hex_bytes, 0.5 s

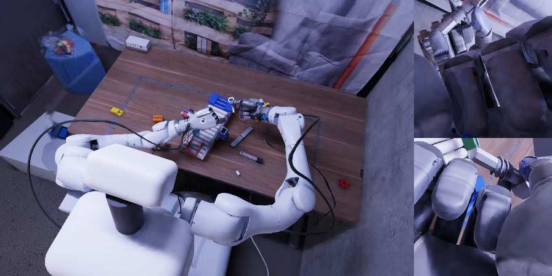R 107 997 782, -98 13 15, -19 -86 -47, 13, tips -45 -153 236, -44 -174 237, -19 -136 143, 4 -133 146, 21 -137 140. L 73 1034 729, 53 38 75, 59 -80 -1, 24, tips -80 149 215, -79 182 216, -35 142 113, -14 142 110, 7 145 107. Camera 1221, 0 86 51, 100 0 0

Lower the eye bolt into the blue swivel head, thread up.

800800800800800800FFF800800800800800800800800800800800800800800800A6784078F5659449CEB65800800800800800800800800800800800800800800800
